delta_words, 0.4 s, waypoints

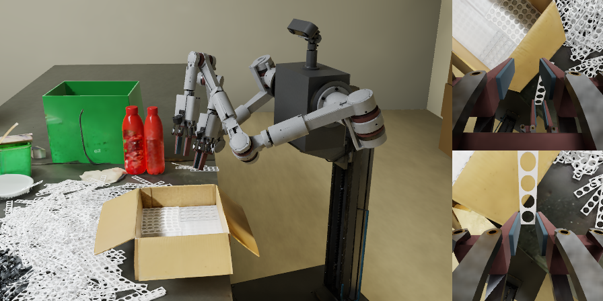R -100 694 1739, -24 90 -37, -69 12 72, 20. L -150 605 1650, -13 96 -27, -75 8 66, 34. Camera 839, 0 34 94, 100 0 0

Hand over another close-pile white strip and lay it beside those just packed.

R right 8 up 18 near 28 tipnear 1 ccw 5 tipleft 3 close 2 L right 0 tipaway 0 open 1
